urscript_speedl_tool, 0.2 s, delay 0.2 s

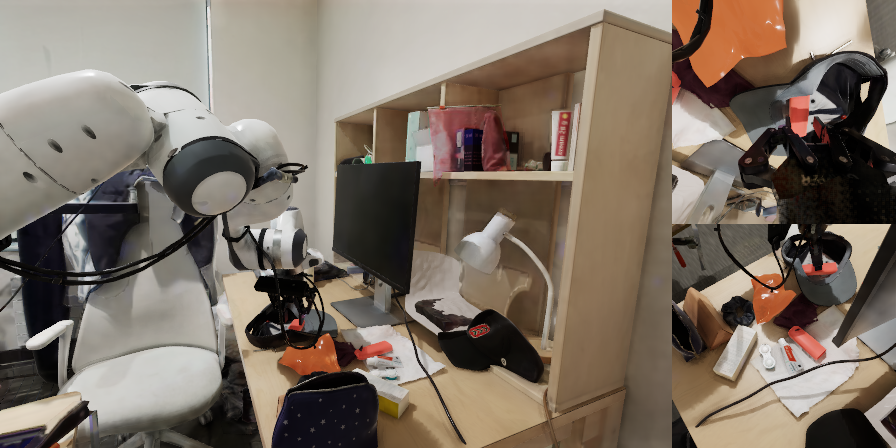R -118 419 914, 3 98 21, -97 -2 23, 45. Camera 469, 0 14 99, 100 -2 0

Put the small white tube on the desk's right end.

speedl(in_tool([0.011, -0.108, -0.023, 0.08, 0.02, 0.43]), a=5)
rq_move(124)
